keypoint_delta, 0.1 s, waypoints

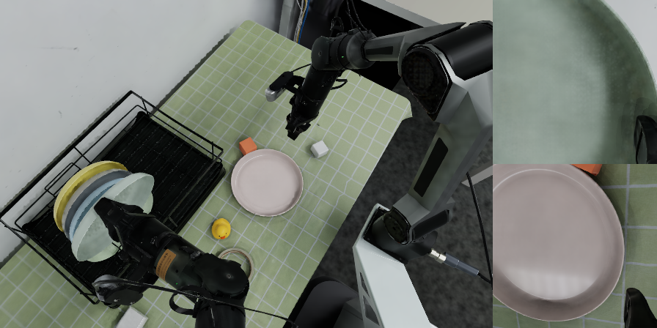R 130 664 388, -18 96 -20, 56 27 78, 22. L -203 466 134, -81 16 56, -14 -99 8, 3. Camera 773, 2 91 41, 100 -2 0

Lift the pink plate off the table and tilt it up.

R503507500495495489501501495 L497513501499502498497494498
